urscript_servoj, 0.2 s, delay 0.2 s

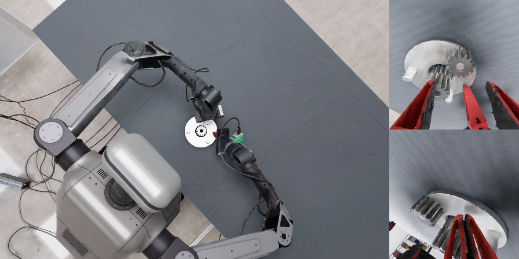R joints 10 140 -64 -25 -50 114, 350 -74 31, 2 55 -84, -60 -66 -45, 0. L joints -24 169 -83 12 79 -145, 375 -15 74, -12 -17 -98, 86 -52 -1, 56. Camera 267 -36 1303, 3 3 -100, 71 -70 1
servoj([0.1764, 2.4395, -1.1160, -0.4345, -0.8746, 1.9832]) # right
rq_move(255) # right
servoj([-0.4157, 2.9560, -1.4427, 0.2066, 1.3774, -2.5336]) # left
rq_move(111) # left

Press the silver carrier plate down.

servoj([0.1604, 2.4480, -1.1287, -0.4444, -0.8672, 1.9771]) # right
